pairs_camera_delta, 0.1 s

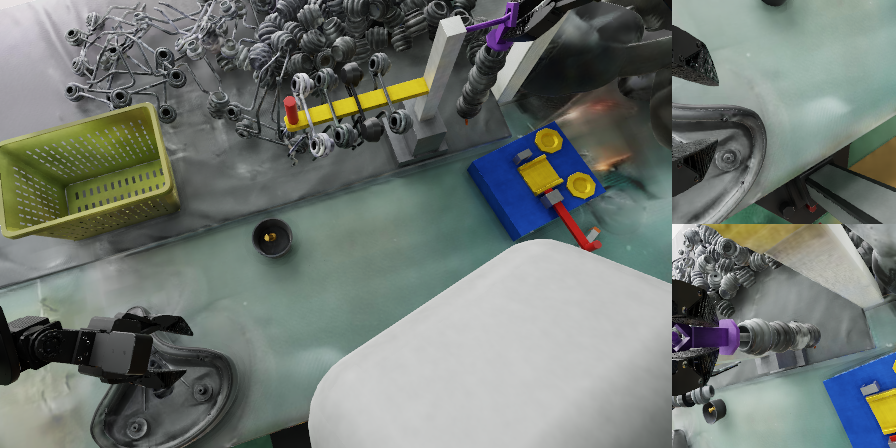R 268 -302 694, -46 26 85, 1 96 -29, 20. L -251 213 745, 48 29 83, -11 96 -28, 52. Camera 894, 0 -29 -96

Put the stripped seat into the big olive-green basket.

R: position x=-4 y=+2 z=+2 rotation rx=-0.3 ry=-0.2 rz=-0.4 grip=-20 | L: position x=+0 y=+0 z=+0 grip=-1
